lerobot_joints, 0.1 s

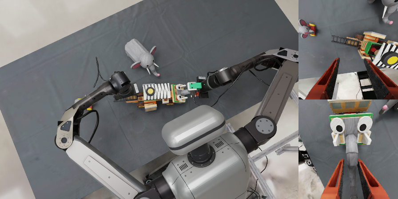R joints 25 115 -30 -26 -65 24, 280 -203 140, 16 38 -91, 90 -44 -3, 30. L joints -48 155 -69 -5 88 -73, 410 112 232, 1 -3 -100, -22 -98 3, 57. Camera 151 139 1281, 18 -10 -98, -49 -87 0
{"right_j1.pos": 25.4, "right_j2.pos": 115.0, "right_j3.pos": -29.8, "right_j4.pos": -26.0, "right_j5.pos": -65.4, "right_j6.pos": 23.9, "right_grip.pos": 31, "left_j1.pos": -47.5, "left_j2.pos": 154.9, "left_j3.pos": -69.5, "left_j4.pos": -4.7, "left_j5.pos": 87.9, "left_j6.pos": -73.0, "left_grip.pos": 57}

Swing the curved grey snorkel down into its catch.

{"right_j1.pos": 30.6, "right_j2.pos": 124.6, "right_j3.pos": -32.2, "right_j4.pos": -19.4, "right_j5.pos": -75.9, "right_j6.pos": 27.7, "right_grip.pos": 29, "left_j1.pos": -47.5, "left_j2.pos": 154.9, "left_j3.pos": -69.5, "left_j4.pos": -4.7, "left_j5.pos": 87.9, "left_j6.pos": -73.0, "left_grip.pos": 59}
